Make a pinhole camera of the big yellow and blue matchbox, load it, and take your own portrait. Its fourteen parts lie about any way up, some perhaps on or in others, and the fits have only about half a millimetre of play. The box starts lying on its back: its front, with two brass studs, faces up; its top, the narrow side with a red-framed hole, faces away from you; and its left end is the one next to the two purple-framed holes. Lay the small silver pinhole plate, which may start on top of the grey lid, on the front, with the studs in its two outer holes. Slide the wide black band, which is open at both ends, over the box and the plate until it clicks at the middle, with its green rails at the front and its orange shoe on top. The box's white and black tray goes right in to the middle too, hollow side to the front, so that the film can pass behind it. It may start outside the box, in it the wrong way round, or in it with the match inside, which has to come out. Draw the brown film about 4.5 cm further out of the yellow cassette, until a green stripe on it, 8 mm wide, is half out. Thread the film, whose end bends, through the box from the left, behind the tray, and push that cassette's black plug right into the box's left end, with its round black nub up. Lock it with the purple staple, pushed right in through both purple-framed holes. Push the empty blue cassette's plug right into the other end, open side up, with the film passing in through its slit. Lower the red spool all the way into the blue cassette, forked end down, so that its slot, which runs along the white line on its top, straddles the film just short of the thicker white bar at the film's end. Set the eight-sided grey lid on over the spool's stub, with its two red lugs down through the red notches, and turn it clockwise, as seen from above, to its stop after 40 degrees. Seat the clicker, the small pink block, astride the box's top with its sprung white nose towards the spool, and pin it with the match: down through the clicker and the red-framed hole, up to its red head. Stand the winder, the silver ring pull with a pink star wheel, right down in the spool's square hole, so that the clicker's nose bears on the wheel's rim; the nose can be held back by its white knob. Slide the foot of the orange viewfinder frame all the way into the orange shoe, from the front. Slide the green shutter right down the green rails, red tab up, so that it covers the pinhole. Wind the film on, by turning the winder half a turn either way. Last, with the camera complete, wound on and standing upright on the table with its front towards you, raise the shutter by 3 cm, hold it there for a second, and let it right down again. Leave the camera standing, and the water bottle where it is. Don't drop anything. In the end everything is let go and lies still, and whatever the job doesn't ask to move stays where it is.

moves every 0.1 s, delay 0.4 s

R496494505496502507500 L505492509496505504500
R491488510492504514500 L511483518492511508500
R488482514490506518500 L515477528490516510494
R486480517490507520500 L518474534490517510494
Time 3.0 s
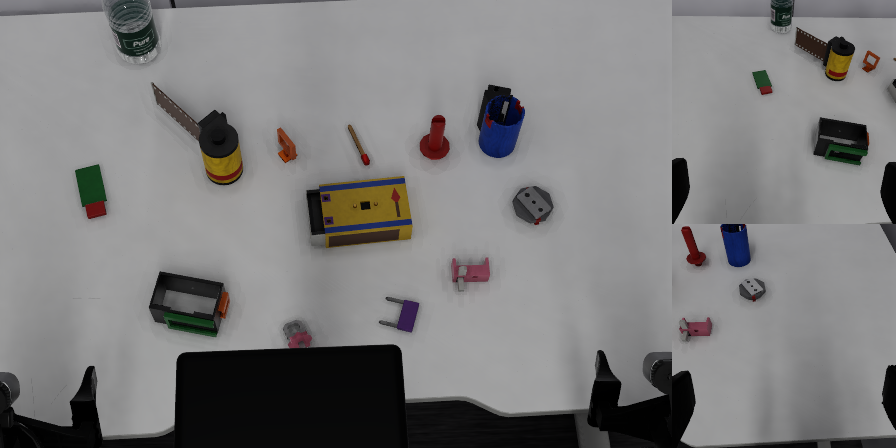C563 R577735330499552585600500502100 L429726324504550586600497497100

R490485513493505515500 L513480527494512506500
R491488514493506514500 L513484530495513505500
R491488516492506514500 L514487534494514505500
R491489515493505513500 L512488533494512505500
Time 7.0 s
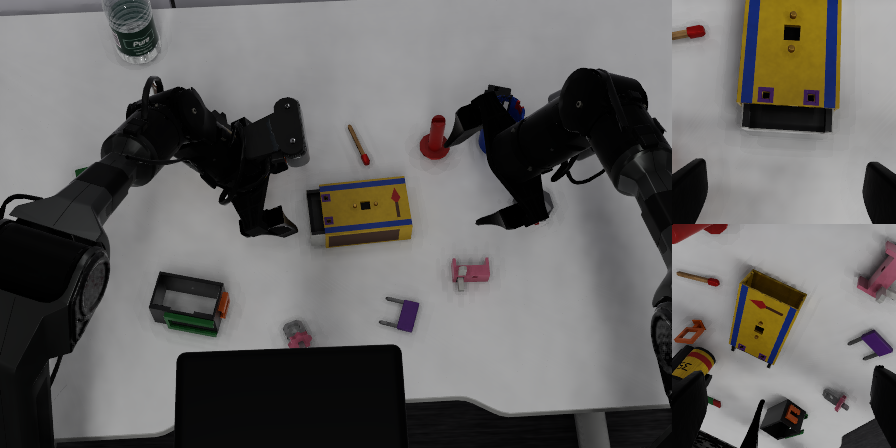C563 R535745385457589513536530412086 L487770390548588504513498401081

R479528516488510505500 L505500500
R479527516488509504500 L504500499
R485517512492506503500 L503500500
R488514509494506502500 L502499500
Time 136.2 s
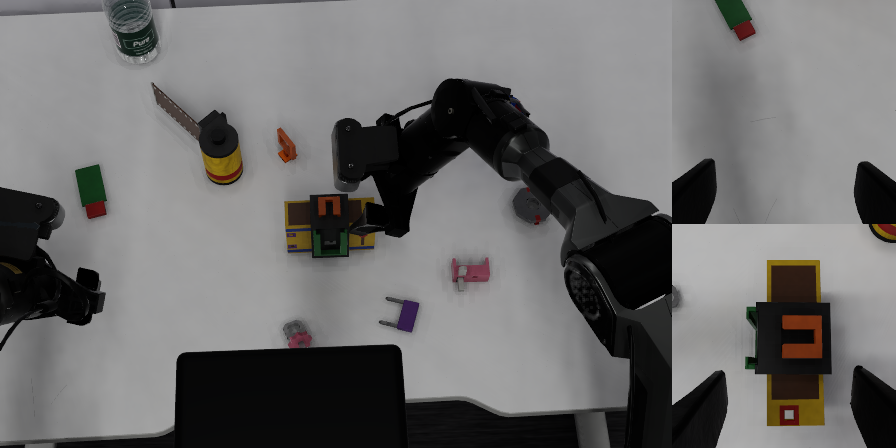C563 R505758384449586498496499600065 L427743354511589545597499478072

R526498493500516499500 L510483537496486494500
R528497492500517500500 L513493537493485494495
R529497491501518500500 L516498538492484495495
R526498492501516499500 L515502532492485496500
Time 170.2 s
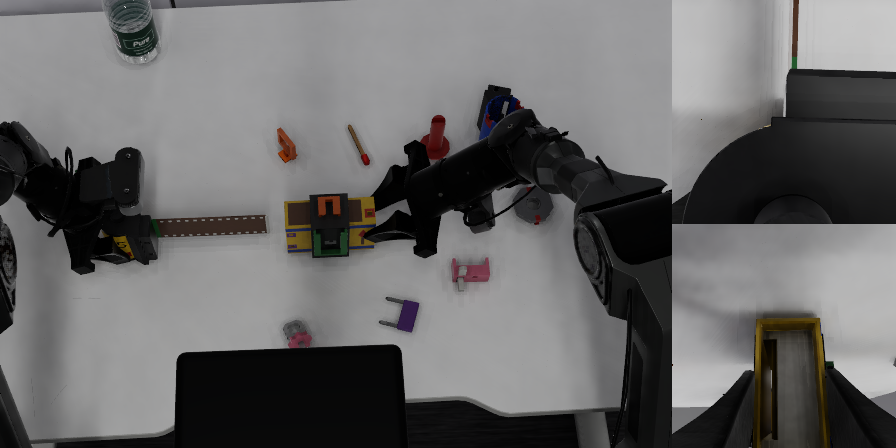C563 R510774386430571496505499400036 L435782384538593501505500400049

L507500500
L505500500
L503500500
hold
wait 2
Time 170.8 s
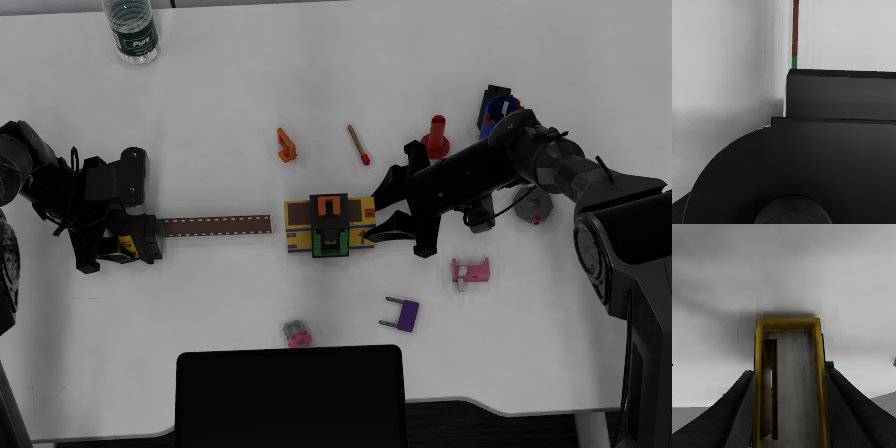C563 R510774386430571496505499400036 L436782384538592501504500400049

hold
L502499499
L505499498500499500490
L507499498
L509498497500499500490
L509499497
L509499497
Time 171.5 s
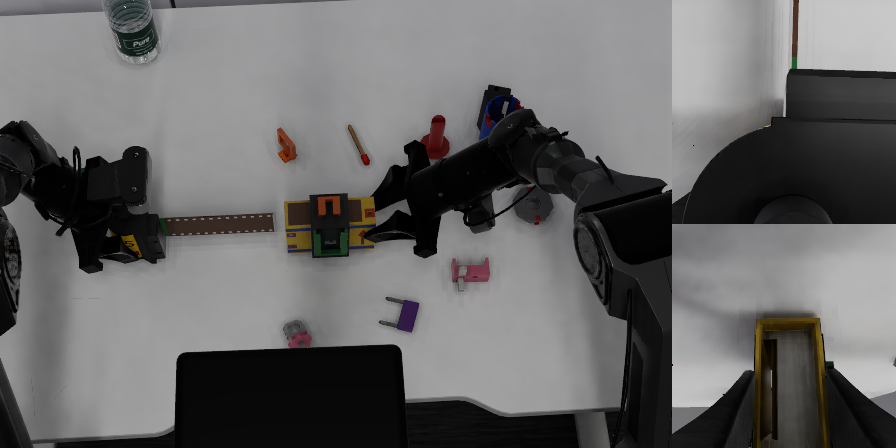C563 R510774386430571496505499400036 L437782385539592502505499400049

L506499497
L504499497
L502499499
L502498501
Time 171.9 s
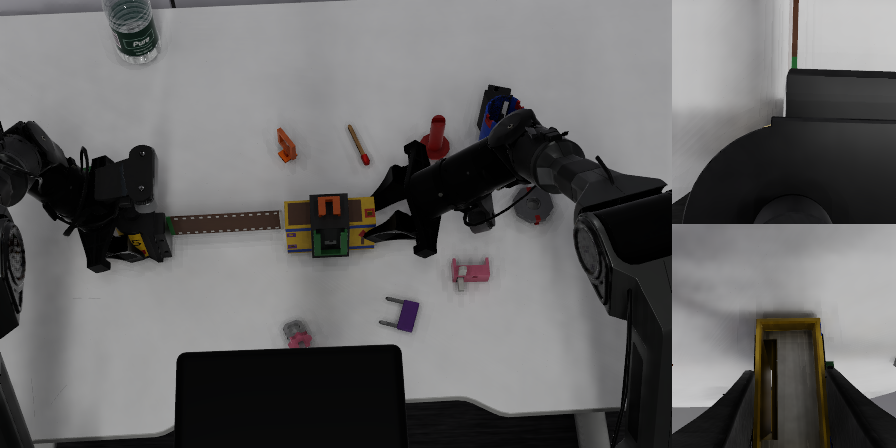C563 R510774386430571496505499400036 L439782385538592502506500400049

L502498503
L502498504
L501498504
L500498503
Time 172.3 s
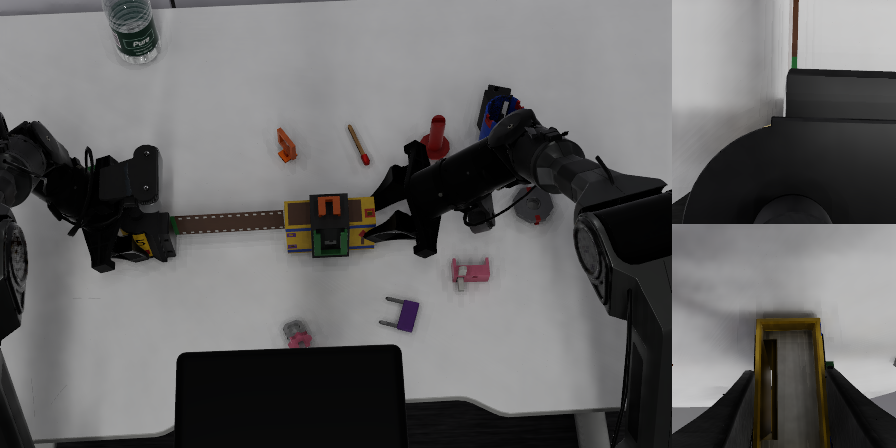C563 R510774386430571496505499400036 L440782385538592502507500400049

L499498502
L499498502
L499498501
L499499501
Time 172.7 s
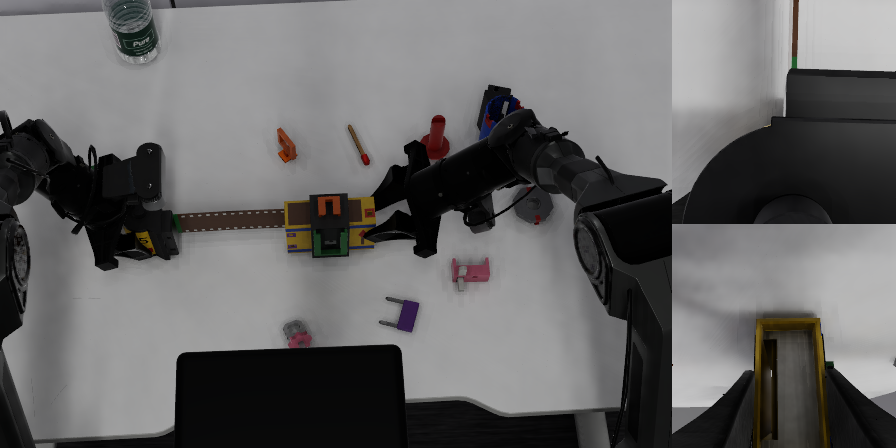C563 R510774386430571496505499400036 L441782386538592502507499400049

hold
hold
hold
hold
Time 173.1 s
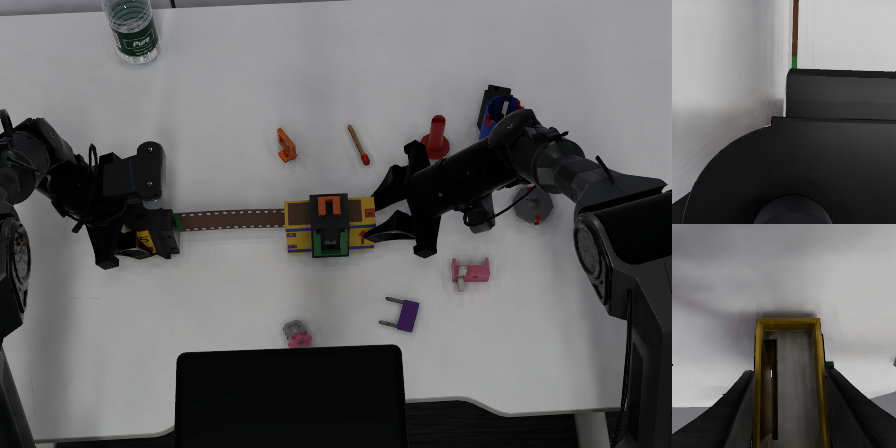C563 R510774386430571496505499400036 L441782386539592502507499400049

hold
hold
hold
L499500500
hold
hold
hold
hold
L499501500
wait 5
L501502500
L501502500
L501502500
L501502500
L502502500
L504502500
L507502500
L509502500
L511502499
L512502499
L510502499
L508502499
L506502499
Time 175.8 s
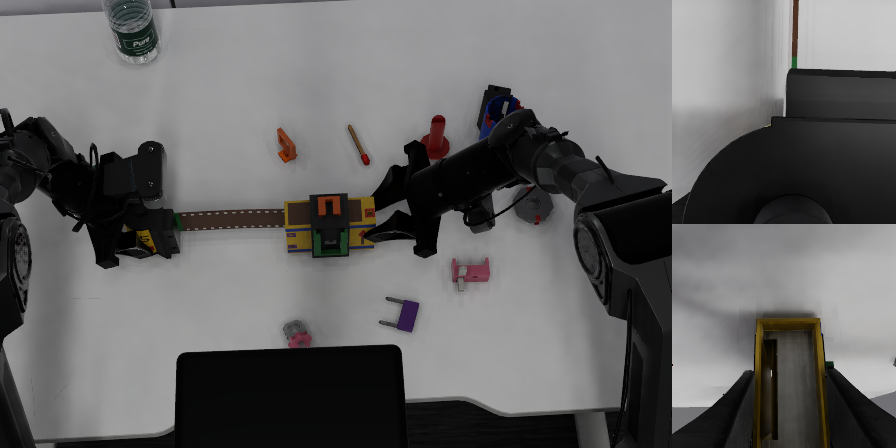C563 R510774386430571496505499400036 L442782386538592502506500400049

L506502499
L505502499
L505502499
L505502499
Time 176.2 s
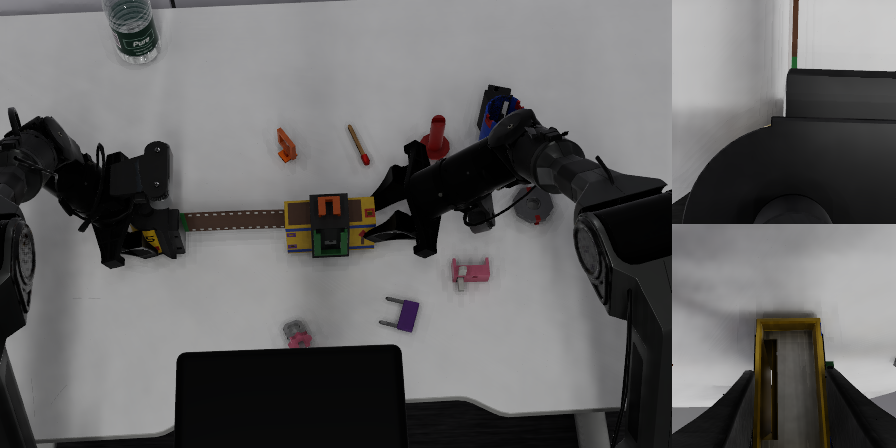C563 R510774386430571496505499400036 L443782386538592502505500400049

L503502499
L502502498
L501502498
L501502498
L501501498
L501501498
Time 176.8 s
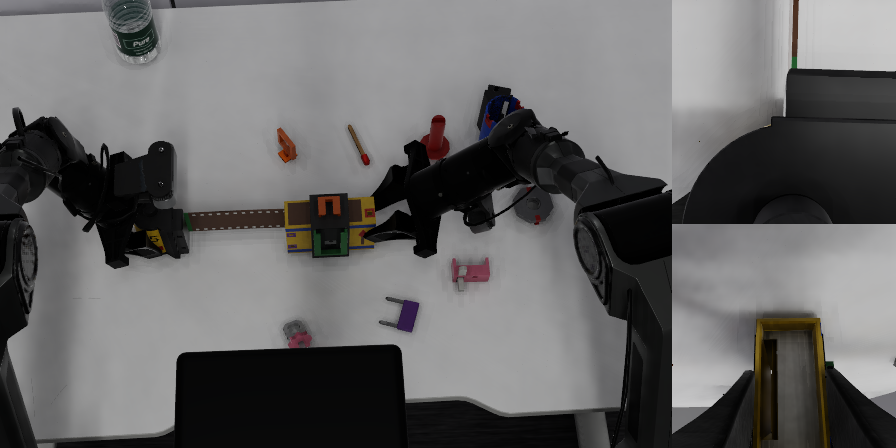C563 R510774386430571496505499400036 L444782386538592502506500400049

L501501498
L501502498
L501501499
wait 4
L509501499
L518500499
L525500499
L500500500
L500500500
L496500500
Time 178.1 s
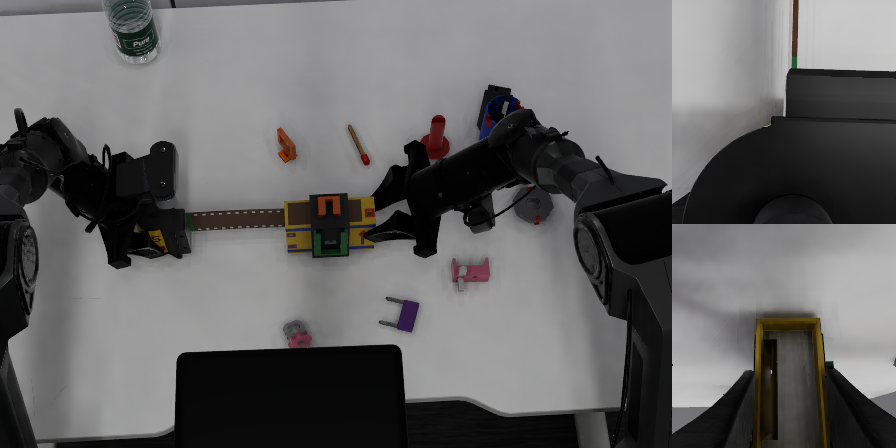C563 R510774386430571496505499400036 L447782386538592502506500400049

L495500500
L497500500
L498500500
L502500500
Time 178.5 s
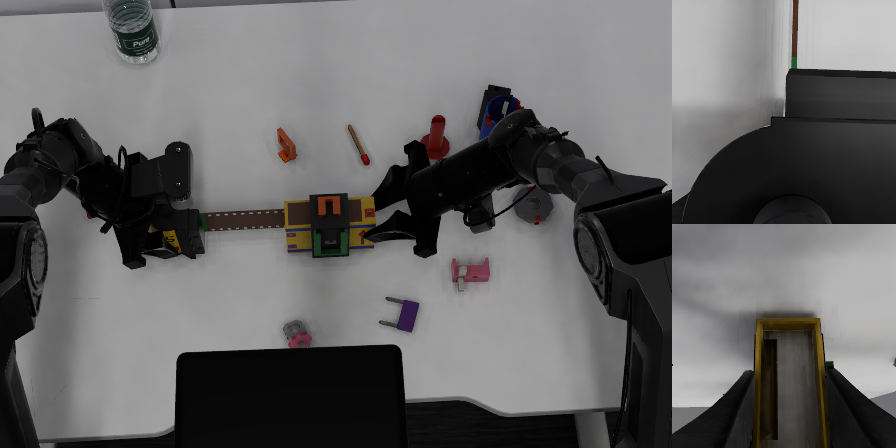C563 R510774386430571496505499400036 L449782386539592502506500400049

L505500500
L509500500
L511500500
L512500501
L512499502
L512499502
L512499502
L513499503
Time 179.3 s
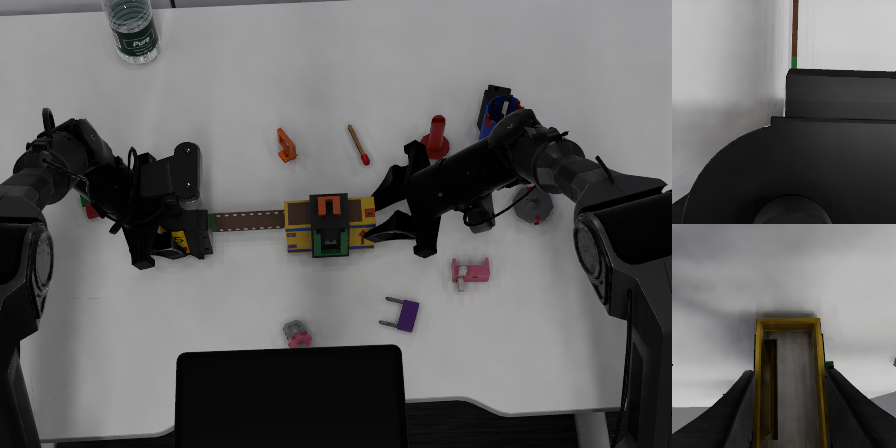C563 R510774386430571496505499400036 L452782386538592502506500400049

L500500500
L500500500
L497500501
L496500500
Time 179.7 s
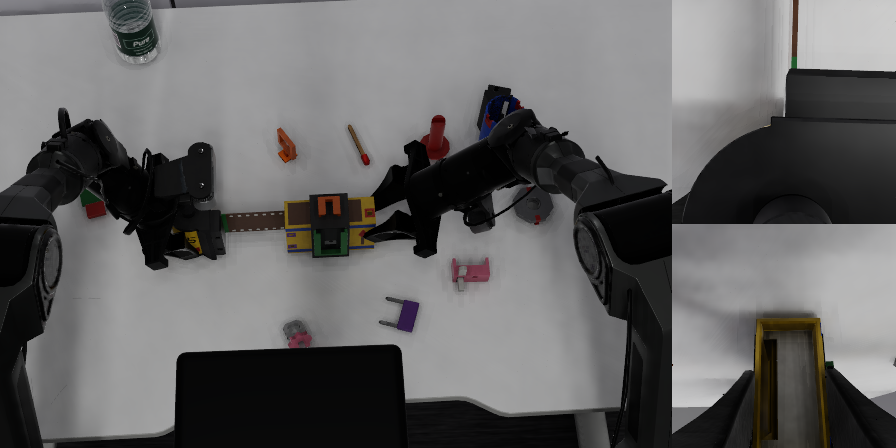C563 R510774386430571496505499400036 L456782386538592502507500400049

L496500500
L497499501
L497498502
L500498502
L504497503
L508497503
L511498503
L513497504
L514497505
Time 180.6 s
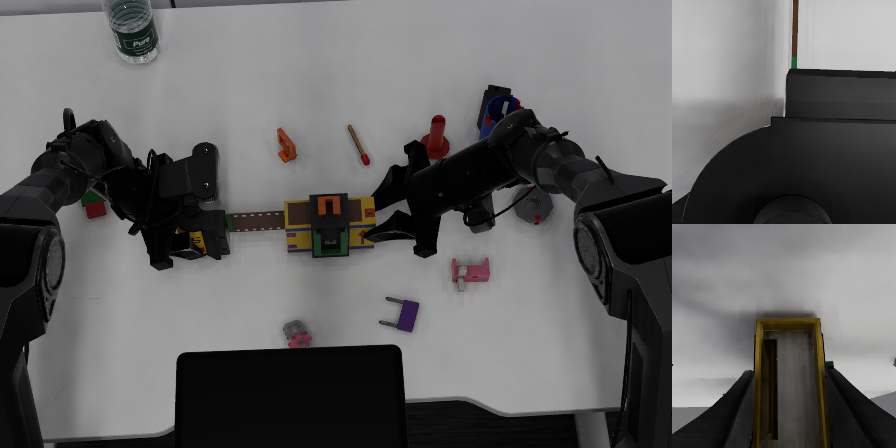C563 R510774386430571496505499400036 L457782386538592502507499400049

L515498505
L516497506
L515497506
L513498505
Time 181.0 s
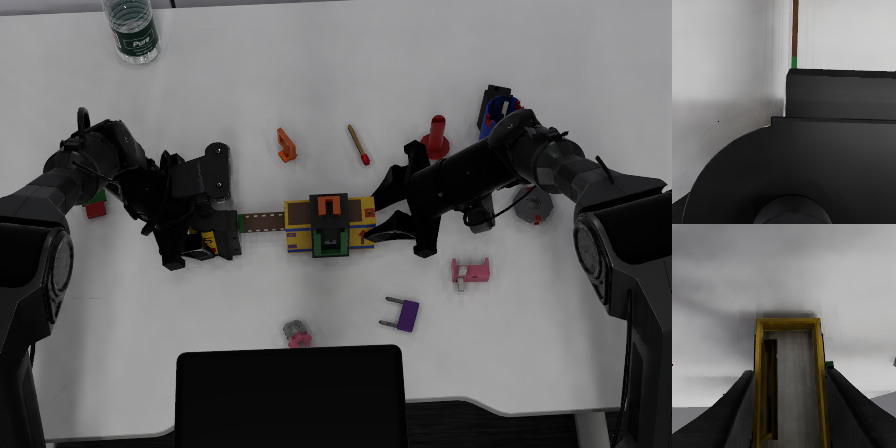C563 R510774386430571496505499400036 L462782385538592501507499400049

L510498505
L505498504
L505498504
L506498504
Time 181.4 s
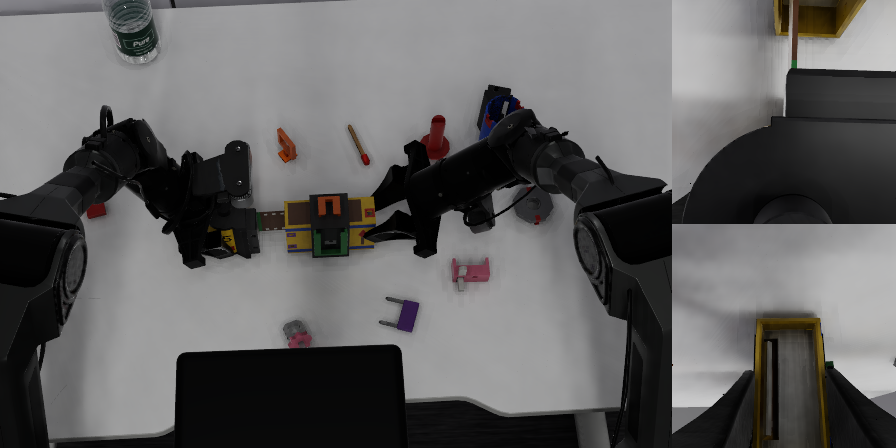C563 R510774386430571496505499400036 L467782386539592502507499400049

L507498505
L507498505
L504498504
L501498504
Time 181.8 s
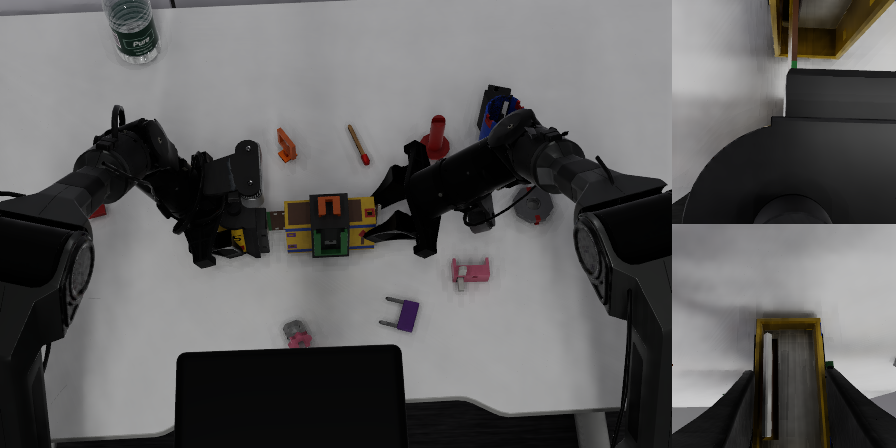C563 R510774386430571496505499400036 L470782386539592502507499400049

L499498504
L499498504
L499498504
L498498504
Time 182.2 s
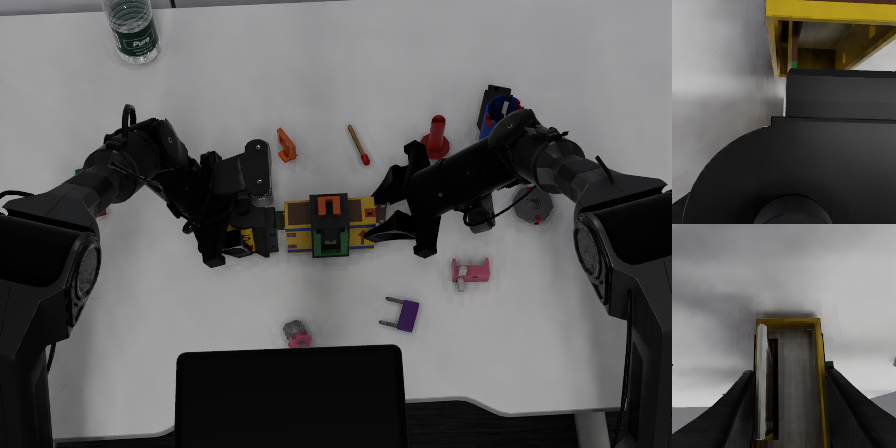C563 R510774386430571496505499400036 L472782386539592502507499400049

L498498503
L498498503
L498498503
L498499503
L498499502
